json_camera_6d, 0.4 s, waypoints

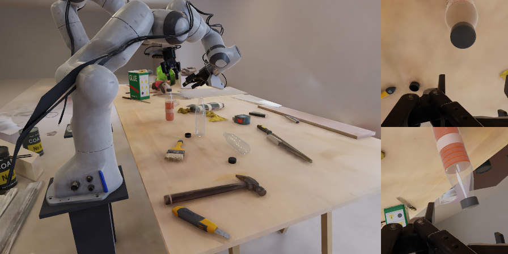R -15 -233 1317, -74 41 53, -59 -1 -81, 82. L -102 -285 1353, 16 98 14, 65 -21 73, 66. Camera 450, 0 -94 -34
{"right": {"position": [-0.015, -0.233, 1.317], "rotation": [0.331, 0.910, -0.250, -0.589, -0.008, -0.808], "gripper": 0.082}, "left": {"position": [-0.102, -0.285, 1.353], "rotation": [-0.744, 0.029, 0.668, 0.649, -0.210, 0.732], "gripper": 0.066}}

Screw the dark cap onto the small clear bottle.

{"right": {"position": [-0.014, -0.265, 1.215], "rotation": [0.030, 0.646, -0.763, -0.904, -0.309, -0.297], "gripper": 0.073}, "left": {"position": [-0.083, -0.288, 1.313], "rotation": [-0.857, 0.358, 0.370, 0.419, 0.065, 0.906], "gripper": 0.065}}
